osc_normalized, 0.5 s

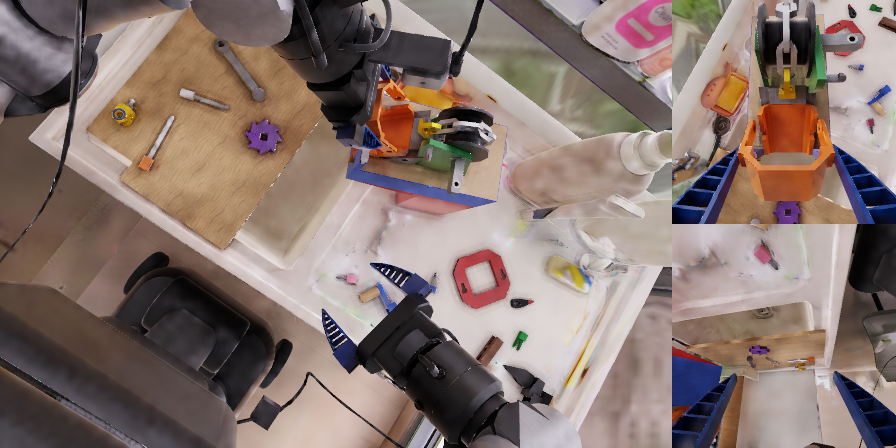R 268 -194 177, 16 64 -75, -97 23 -1, 98. L 482 -69 269, 24 -51 -83, -91 -42 0, 86. Camera 249 -71 743, 15 -8 -98, 56 -81 15

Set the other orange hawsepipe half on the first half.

[0.000, 0.000, 0.000, 0.000, 0.000, 0.000, -0.93, 0.016, -0.037, -0.042, 0.000, 0.000, 0.000, 0.13]
